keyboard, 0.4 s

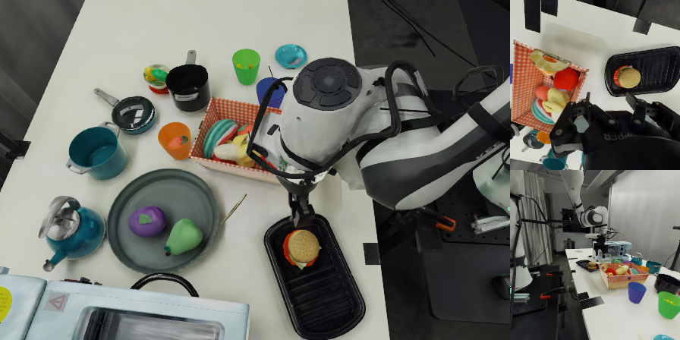R 71 606 249, -2 100 3, 19 3 -98, 82. Camera 739, 0 89 46, 100 0 0

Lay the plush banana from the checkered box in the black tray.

> a20 r4 w44 e1 x1
